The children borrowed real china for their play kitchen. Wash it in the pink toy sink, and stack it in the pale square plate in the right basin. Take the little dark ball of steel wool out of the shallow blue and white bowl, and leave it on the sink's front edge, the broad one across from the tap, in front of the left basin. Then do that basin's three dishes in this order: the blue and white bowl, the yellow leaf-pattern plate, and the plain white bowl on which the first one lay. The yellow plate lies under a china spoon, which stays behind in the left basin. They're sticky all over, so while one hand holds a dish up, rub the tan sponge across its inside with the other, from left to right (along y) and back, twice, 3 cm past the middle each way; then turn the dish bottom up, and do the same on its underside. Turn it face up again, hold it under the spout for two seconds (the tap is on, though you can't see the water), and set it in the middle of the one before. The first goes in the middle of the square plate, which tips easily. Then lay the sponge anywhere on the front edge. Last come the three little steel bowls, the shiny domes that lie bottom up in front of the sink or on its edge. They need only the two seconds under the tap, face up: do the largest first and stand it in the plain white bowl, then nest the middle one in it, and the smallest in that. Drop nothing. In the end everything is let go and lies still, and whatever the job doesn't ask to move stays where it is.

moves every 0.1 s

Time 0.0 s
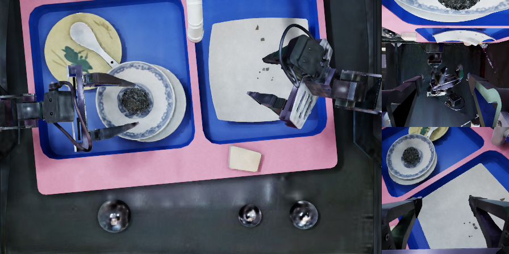C590 R532679271430569520458483411063 L479682258596525508492499600063

L498505501500499505500
L495509502500499510500
L494511502500499515500
L495509502500499517500
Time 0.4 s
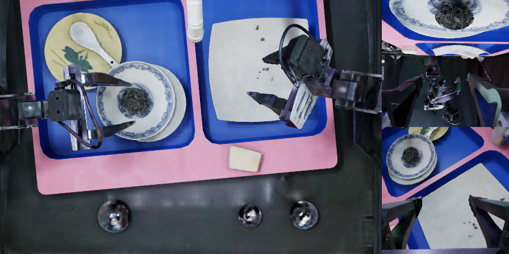C590 R532679271430569520458483411063 L476687259592538509490499600063

L496509503499499518500
L496509502499499518500
L496508504499499518500
L496507504498499518500
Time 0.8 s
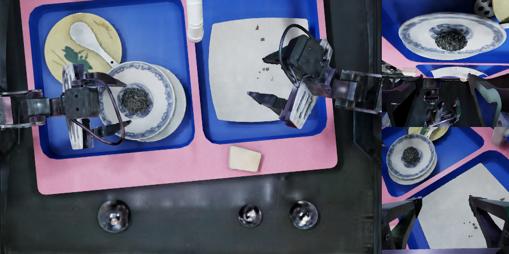C590 R532679271430569520458483411063 L473693259580560509490499599063

L497506505498498517500
L497506505499498517500
L500502505500499511500
L501501505500499510500
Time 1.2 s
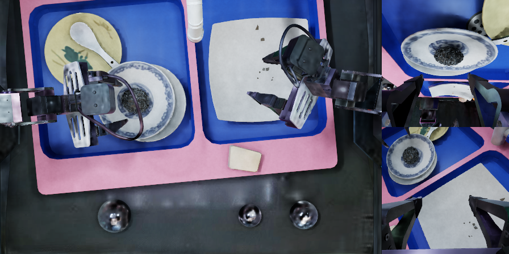C590 R532679271430569520458483411063 L470697260564576508488499599063

L501501504500499510500
L500502504499499511500
L502499504500499506500
L502499505500499507500
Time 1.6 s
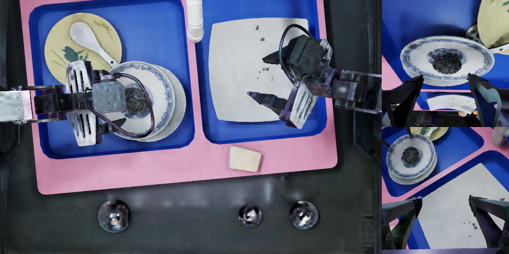C590 R532679271430569520458483411063 L469699260554584508488498599063

L501500504499499509500
L502499504499499507500
L503497503
L505494503
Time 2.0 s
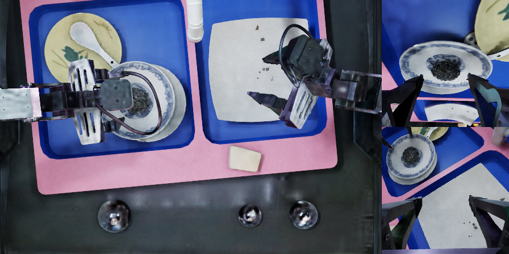C590 R532679271430569520458483411063 L467700261546589507487499599063

L505494503
L506493503
L505494503
L506493503
L506493503
L506493503
L505494503
L505494503
L505494503
L505494503
L505494503
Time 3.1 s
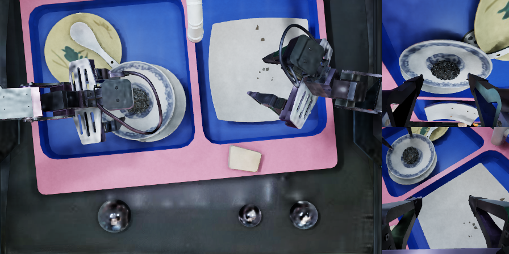C590 R532679271430569520458483411063 L468700261546588507487499599063

L504495502
L504495502
L504495502
L504495501
L504495502
L504495501
L504495501
L504495501
L504495501
L504495501
L504495501
L509502502
L514509503
L517513504
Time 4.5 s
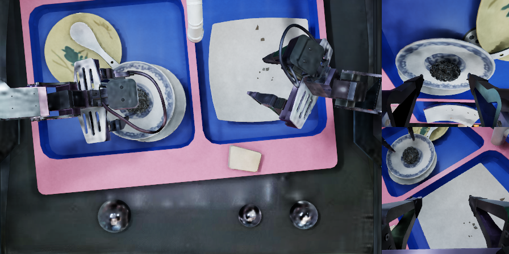C590 R532679271430569520458483411063 L469702261546589507487499599063

L516515504
L514512503
L512510503
L509504502
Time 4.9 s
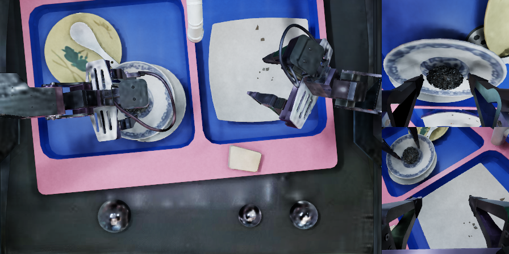C590 R532679271430569520458483411063 L473708262546589507487499599063

L507499502
L505497502500500498460
L504496502500500498460
L504495502501500498460
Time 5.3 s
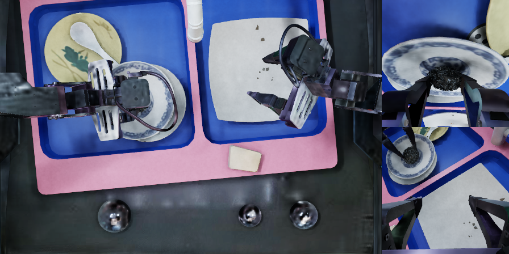C590 R532679271430569520458483411063 L474709262546588507487499599037

L503496501501500499464
L503496501500500499464
L503496501500500499464
L503487500
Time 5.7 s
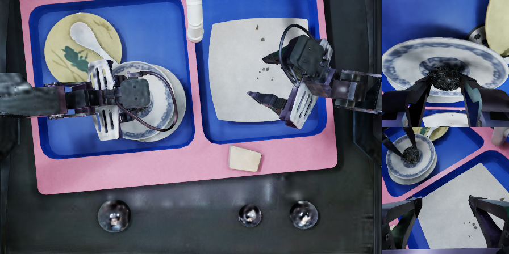C590 R532679271430569520458483411063 L474709262546588507487499599037

L502478498
L500460494501498498490
L499446490500497497490
L497454483501492497490
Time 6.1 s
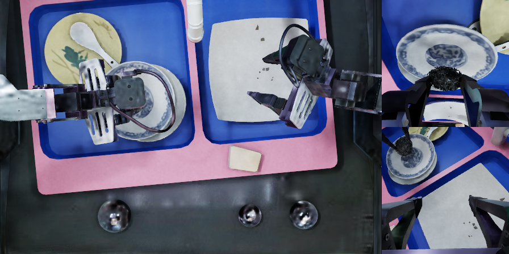C590 R532679271430569520458483411063 L472698261545589509482499598037

L494468480501487497490
L492483478502483498490
L492488478502482498490
L491493478502481498490
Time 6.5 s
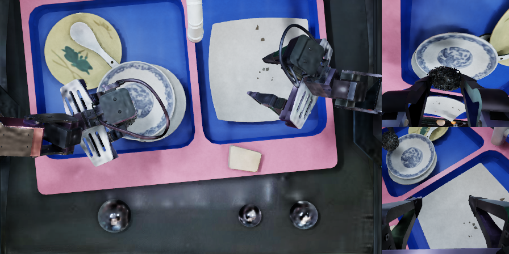C590 R532679271430569520458483411063 L469694254542589518461499592037

L491493479502481498490
L491494479503480498490
L491495479503480499490
L490497479502480500490
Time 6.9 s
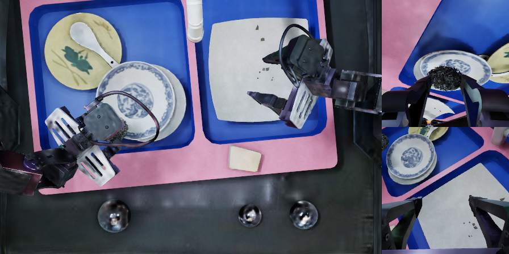C590 R532679271430569520458483411063 L464694246534588532434499575036

L490496479502480500490
L490496479502479499490
L490496478502479499490
L490497478502479499490
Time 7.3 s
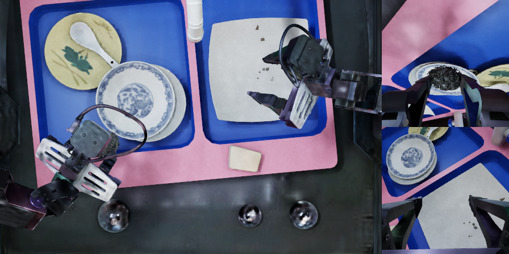C590 R532679271430569520458483411063 L460694238524588541416498554036

L489497478502479500490
L489497478501478500490
L489497478501478500466
L489499479501479499466
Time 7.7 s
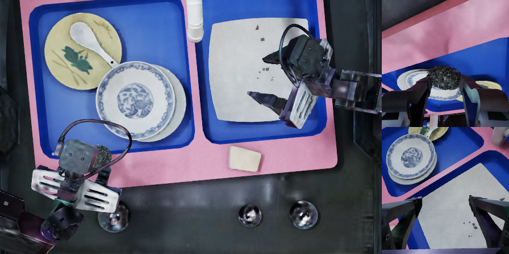C590 R532679271430569520458483411063 L457695230511588546404498528034

L489502480501481499466
L493508486501488500490
L497512492501494500490
L499512496
